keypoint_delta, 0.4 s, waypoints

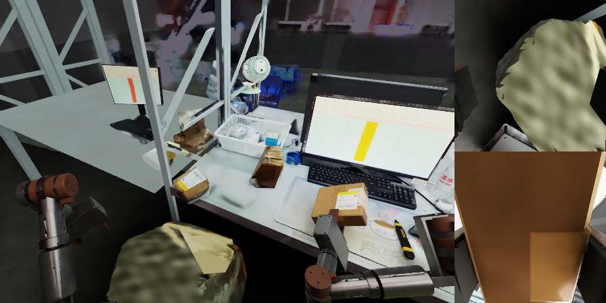R 367 597 484, 52 1 85, -46 -84 29, 49. L -442 612 441, 1 95 31, 76 -21 61, 72. Base. Camera 721, 0 55 83, 100 1 0

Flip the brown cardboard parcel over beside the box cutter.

R500502500521450489477543513 L500500500 B500500499
